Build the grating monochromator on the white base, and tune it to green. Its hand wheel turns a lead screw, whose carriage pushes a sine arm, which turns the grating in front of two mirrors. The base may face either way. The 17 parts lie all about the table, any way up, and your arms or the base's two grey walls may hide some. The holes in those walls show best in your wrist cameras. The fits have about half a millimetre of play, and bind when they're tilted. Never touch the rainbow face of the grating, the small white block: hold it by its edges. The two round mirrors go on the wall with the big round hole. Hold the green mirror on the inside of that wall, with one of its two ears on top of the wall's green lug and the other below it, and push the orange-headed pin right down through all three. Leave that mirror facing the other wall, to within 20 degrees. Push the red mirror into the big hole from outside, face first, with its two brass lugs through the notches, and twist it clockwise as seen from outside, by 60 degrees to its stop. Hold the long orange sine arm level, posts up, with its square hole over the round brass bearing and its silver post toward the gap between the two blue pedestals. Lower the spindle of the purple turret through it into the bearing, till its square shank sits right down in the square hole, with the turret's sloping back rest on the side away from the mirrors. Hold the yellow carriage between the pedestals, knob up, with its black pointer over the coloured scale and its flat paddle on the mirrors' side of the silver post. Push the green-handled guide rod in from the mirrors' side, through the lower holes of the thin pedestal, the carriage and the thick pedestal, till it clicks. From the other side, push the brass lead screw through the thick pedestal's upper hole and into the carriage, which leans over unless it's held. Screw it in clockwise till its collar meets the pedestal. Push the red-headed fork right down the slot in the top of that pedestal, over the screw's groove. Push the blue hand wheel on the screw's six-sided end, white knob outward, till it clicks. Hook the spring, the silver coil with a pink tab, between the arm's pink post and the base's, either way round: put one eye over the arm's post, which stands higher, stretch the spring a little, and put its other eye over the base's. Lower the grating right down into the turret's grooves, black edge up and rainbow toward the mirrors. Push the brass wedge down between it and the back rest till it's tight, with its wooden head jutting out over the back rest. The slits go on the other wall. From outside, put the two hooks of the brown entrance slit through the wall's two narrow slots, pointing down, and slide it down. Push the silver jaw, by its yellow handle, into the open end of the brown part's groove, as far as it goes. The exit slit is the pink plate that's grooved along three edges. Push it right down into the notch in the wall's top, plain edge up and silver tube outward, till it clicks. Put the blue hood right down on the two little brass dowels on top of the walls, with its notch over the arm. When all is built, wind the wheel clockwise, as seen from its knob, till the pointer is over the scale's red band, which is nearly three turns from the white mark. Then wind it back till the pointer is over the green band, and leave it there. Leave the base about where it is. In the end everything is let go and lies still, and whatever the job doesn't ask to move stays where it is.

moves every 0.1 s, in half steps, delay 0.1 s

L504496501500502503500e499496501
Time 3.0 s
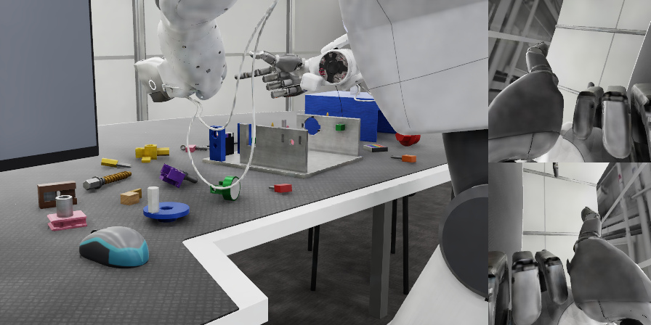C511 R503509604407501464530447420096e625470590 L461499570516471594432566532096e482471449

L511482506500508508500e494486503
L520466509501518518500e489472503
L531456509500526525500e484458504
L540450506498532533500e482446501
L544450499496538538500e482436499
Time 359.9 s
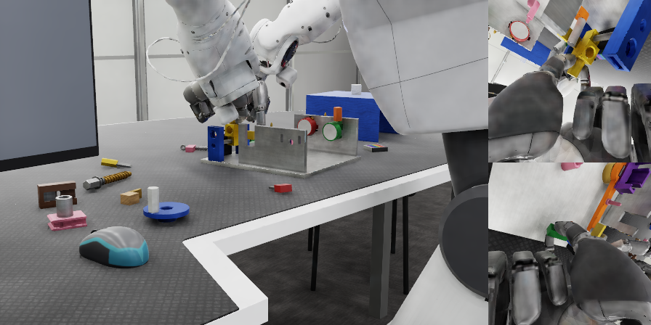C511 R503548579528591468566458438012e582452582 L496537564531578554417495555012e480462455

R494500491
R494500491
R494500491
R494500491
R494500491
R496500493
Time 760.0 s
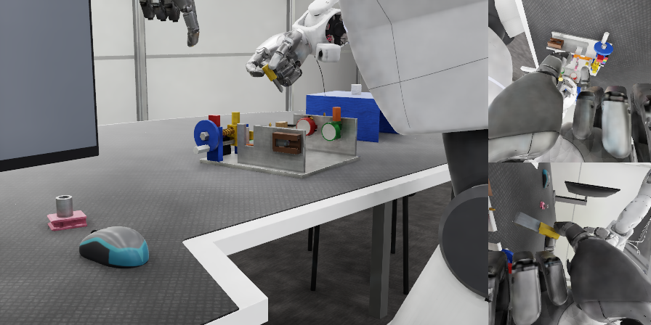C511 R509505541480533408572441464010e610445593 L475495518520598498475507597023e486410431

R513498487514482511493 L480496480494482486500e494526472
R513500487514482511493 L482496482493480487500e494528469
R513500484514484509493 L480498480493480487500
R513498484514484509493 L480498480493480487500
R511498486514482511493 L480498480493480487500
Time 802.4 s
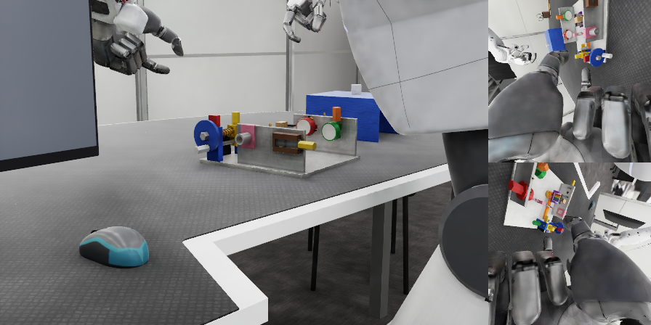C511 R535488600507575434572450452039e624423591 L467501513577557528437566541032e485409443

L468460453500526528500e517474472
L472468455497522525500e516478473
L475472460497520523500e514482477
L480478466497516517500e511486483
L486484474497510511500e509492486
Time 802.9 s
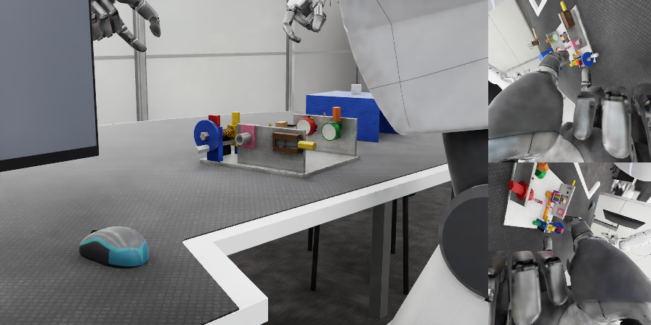C511 R535488600507575434572450452039e624423591 L460493501566574510434551555033e489403436

L492490486499506507500e504496493
L497496494e501498499
hold
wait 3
R510512516507502499500e508502500
R532540558523512497500e528512503
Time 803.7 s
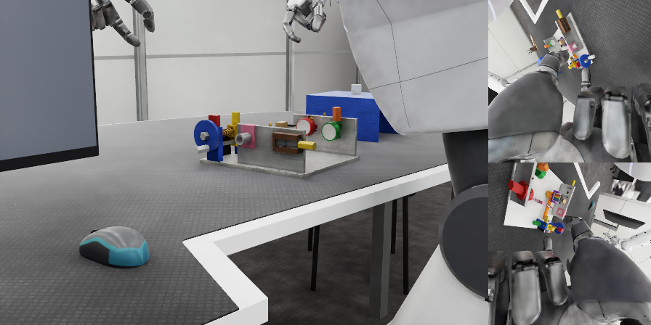C511 R535489601507575435572451451039e626424591 L458491498563577507434549557033e490402435

R563570612541526496500e554522503
R591584646555534493500e574532500
R614582657559538492500e582538495
R623572649558540493500e582540489
R618556625552536496500e575538485
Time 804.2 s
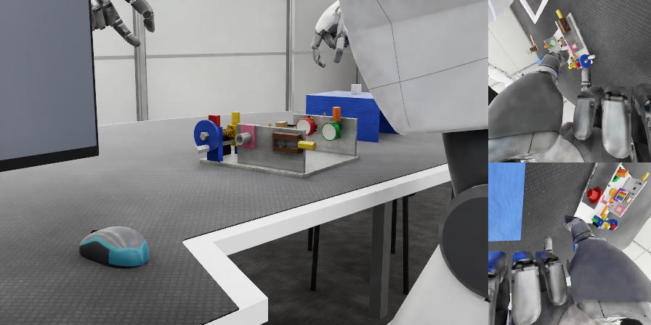C511 R556508634499596474552478417039e640430590 L458491498563577507434549557033e490402435

R599536591541528499500e559532483
R561520553524518499500e537520489
R523508520508508500500e513508496
R504502504
hold
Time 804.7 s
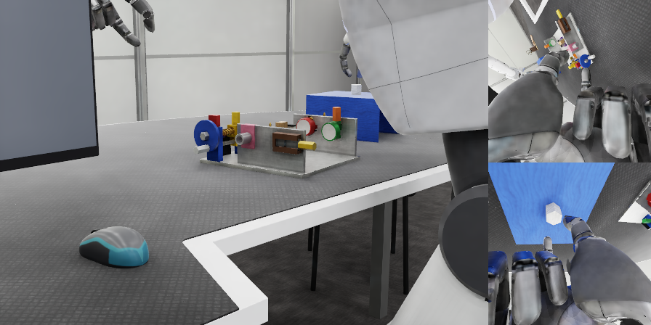C511 R573516651498600499536500407039e651436588 L458491498563577507434549557033e490402435

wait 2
R501508499
R504516499
R504518499501498499500
R501516499
R500514497
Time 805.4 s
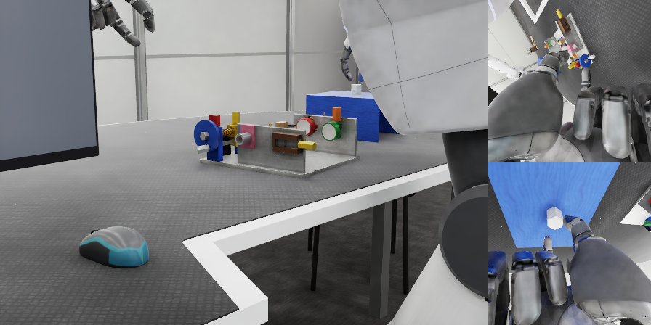C511 R573518651498600500536500407039e651437588 L458491498563577507434549557033e490402435

R501512499
R501512499
R501512499
R501510499
R501508499
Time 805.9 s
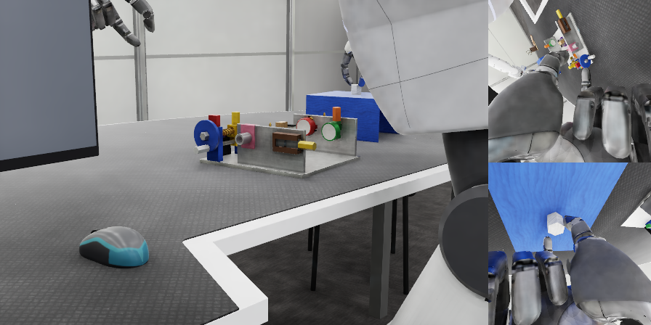C511 R574521651498600500536501407039e650437588 L458491498563577507434549557033e490402435

R500506500
R499506499
R499508499
R500508500
R500508500
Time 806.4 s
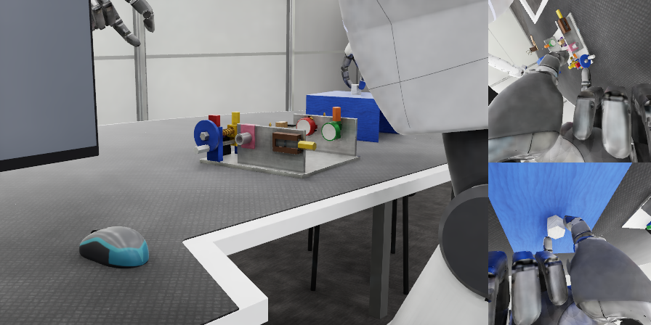C511 R574523651498600500536501407039e649438589 L458491498563577507434549557033e490402435

R499506499
R499506499
R500508500
R500508500
R500508500
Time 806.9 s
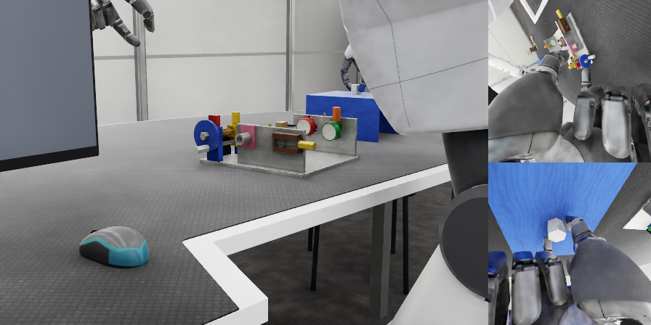C511 R574525651498600500536501407039e648438589 L458491498563577507434549557033e490402435

R500506500
hold
hold
hold
hold
R499500499500498500471
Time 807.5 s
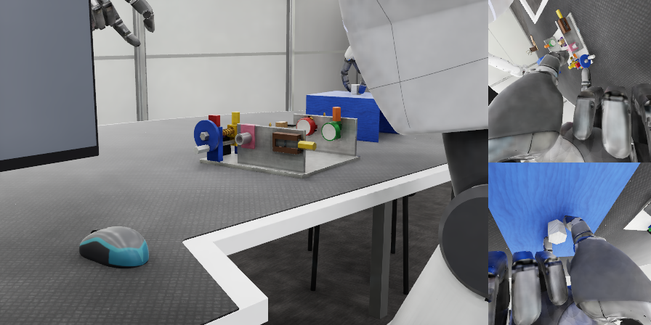C511 R574526651498600500536501407039e648438589 L458491498563577507434549557033e490402435

R499500499500498500471
R500500500500500500490
R500500500500500500490
R500500500500500500490
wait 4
R500488500
R500476500
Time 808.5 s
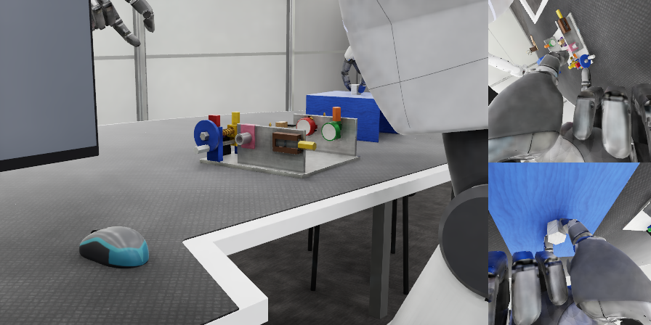C511 R574526650498600500537500407025e648438589 L458491498563577507434549557033e490402435

R500470503
R501470501
R500476500
R499476501
R500472503
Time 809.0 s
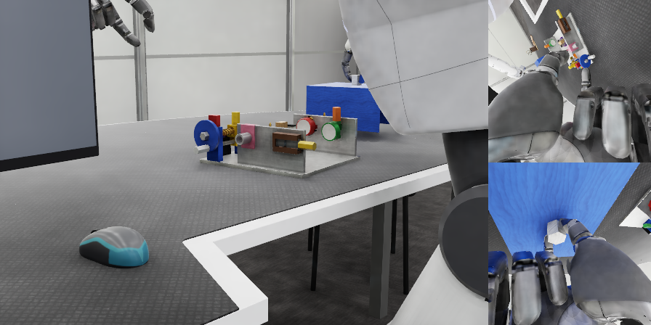C511 R574519650498600499537500407025e651437588 L458491498563577507434549557033e490402435

R501470501
R500472500
R499476501
R500488500
hold
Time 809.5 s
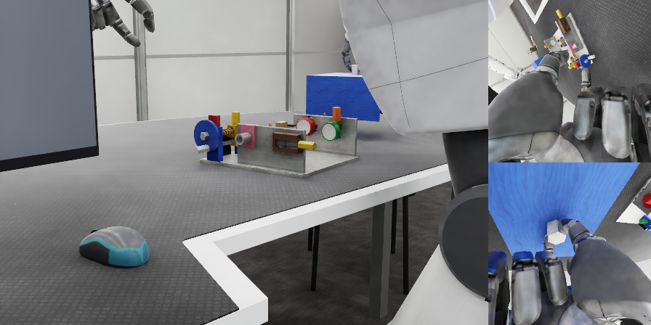C511 R574513650498600500537500407025e653436587 L458491498563577507434549557033e490402435

hold
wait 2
R475490489501490501490e492494503
R407466452506464506490e470480510
R331438389507432510490e443462517
R296426320507404510490e421446517
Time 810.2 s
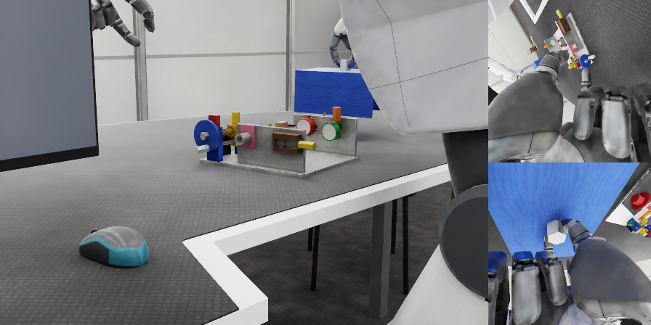C511 R560507641495600501554504416025e649433588 L458491498563577507434549557033e490402435

R306430259506386506490e404436511
R351448219504378499490e395434502
R415470215504382493490e398440491
R474490247503394489490e410448483
R509502308501416487490e428462481
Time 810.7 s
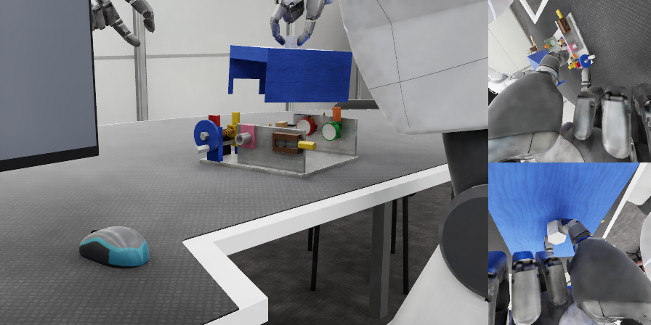C511 R527494572495600499600505506025e625418589 L458491498563577507434549557033e490402435

R517504387501450490490e456478487
R510502459501482496490e483492494
R501500493
hold
hold
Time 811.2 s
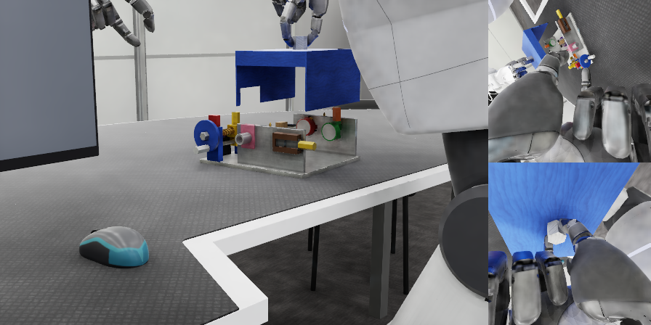C511 R530495552501600499593500536025e616413586 L458491498563577507434549557033e490402435

hold
R500506500
R500512500
R500512500
R500510500
R500510500500500503490
R500510500
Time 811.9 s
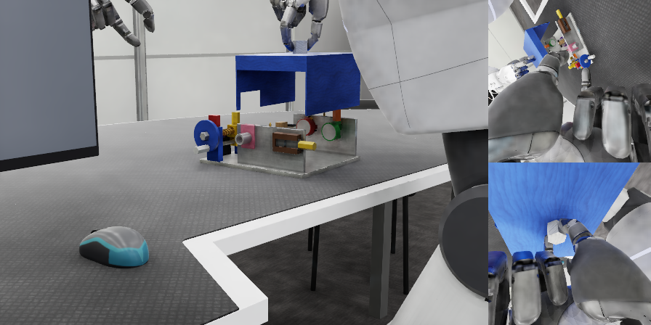C511 R530497552501600499593500536025e615414587 L458491498563577507434549557033e490402435

R500508500
R500508500
R500508500
R500508500
R500508500
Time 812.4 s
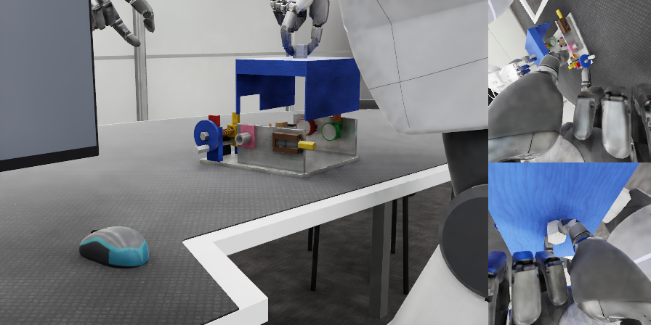C511 R530499552500600499593501536025e615415587 L458491498563577507434549557033e490402435

R500506500
R500506500
R500508500
R500508500
R500508500
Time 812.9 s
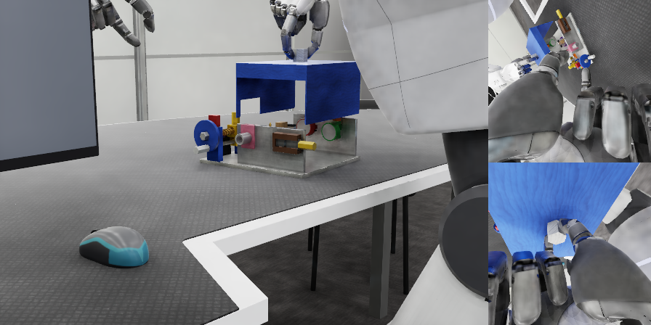C511 R530501552500600499593500536025e615416587 L458491498563577507434549557033e490402435

R500508500
R499504499
hold
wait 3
R500502500499500501490
R500504500
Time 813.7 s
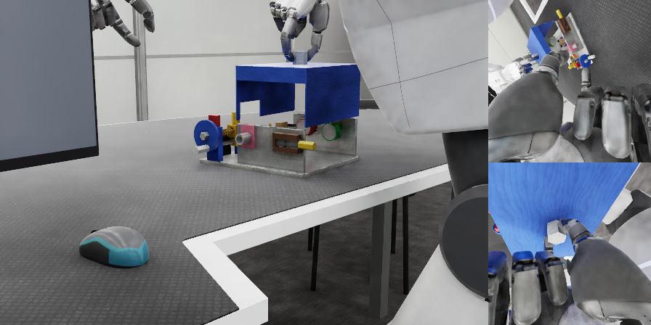C511 R530502552499600498593501536025e614417588 L458491498563577507434549557033e490402435

R500504503
R500504503
R500506500
R500506500
R500506500
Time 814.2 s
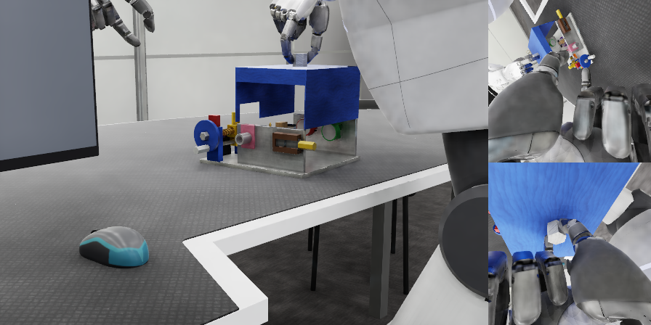C511 R530503552499600498593501536025e614417588 L458491498563577507434549557033e490402435

R500506500
R500508500
R500508500
R500514500
R500520500
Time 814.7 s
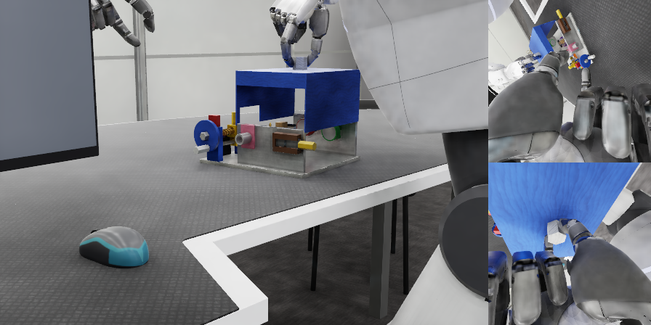C511 R530505552499600498593501536025e613418588 L458491498563577507434549557033e490402435

R500522500
R500522500
R500522500
R500520500
R500512500
